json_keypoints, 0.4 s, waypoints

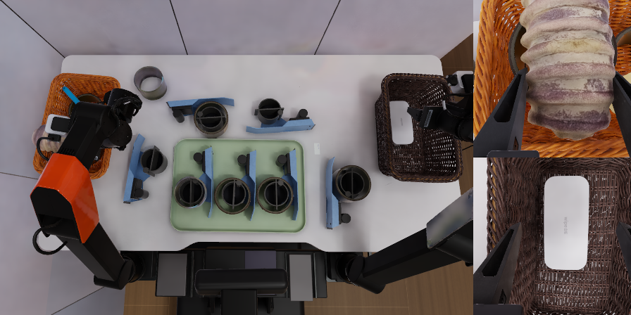R 411 -462 147, 56 6 -83, 2 -100 -6, 72. L 334 413 133, 8 79 -61, 99 -11 -1, 59. Camera 145 4 847, 20 1 -98, 1 -100 -1
{"right": {"points": [343.5, -468.9, 246.4, 409.8, -415.8, 149.9, 411.4, -507.7, 144.4]}, "left": {"points": [324.3, 318.5, 206.2, 373.3, 408.5, 132.2, 294.5, 417.2, 133.0]}}

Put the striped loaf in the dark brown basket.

{"right": {"points": [335.0, -453.3, 248.6, 394.7, -393.5, 151.5, 406.1, -485.8, 146.4]}, "left": {"points": [318.4, 311.5, 227.3, 351.4, 401.9, 153.2, 313.9, 408.0, 153.7]}}
